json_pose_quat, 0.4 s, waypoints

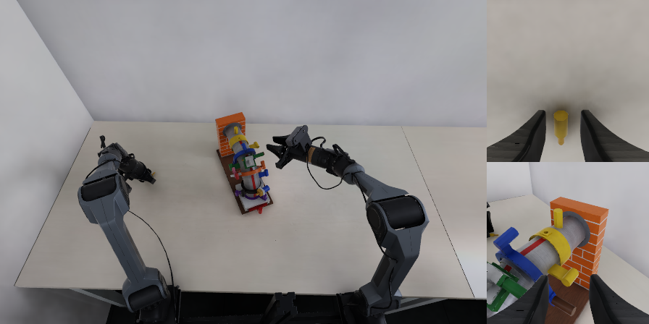R 454 -42 215, 53 79 -29, 83 -56 0, 32. L 432 434 18, 21 -17 -96, 56 83 -2, 27. Camera -117 41 929, 57 2 -82, 3 -100 0
{"right": {"position": [0.454, -0.042, 0.215], "rotation": [0.281, -0.709, -0.378, -0.525], "gripper": 0.032}, "left": {"position": [0.432, 0.434, 0.018], "rotation": [0.128, 0.286, 0.948, -0.050], "gripper": 0.027}}

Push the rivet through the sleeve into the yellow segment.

{"right": {"gripper": 0.033}, "left": {"position": [0.434, 0.429, 0.016], "rotation": [0.131, 0.294, 0.945, -0.048], "gripper": 0.026}}
